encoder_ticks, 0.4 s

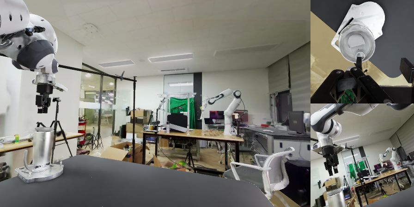R joints 28 55 47 -50 -35 93 -77, 490 587 371, 0 0 -100, -67 -74 0, 60. Camera 94 -334 383, 91 41 7, 41 -91 2
2364,2668,2582,1475,1648,3111,1174,60

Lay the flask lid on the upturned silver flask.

done
